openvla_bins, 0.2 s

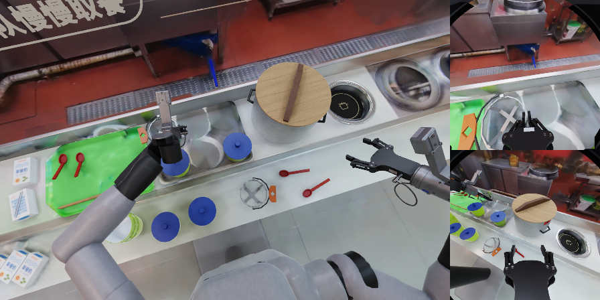R 391 0 618, -52 -40 75, 76 -62 20, 70. L -192 -91 854, -10 -31 95, 99 -15 5, 6. Camera 845, 0 -34 -94

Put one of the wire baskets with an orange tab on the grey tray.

128 128 128 128 128 128 255 128 130 134 128 128 128 0
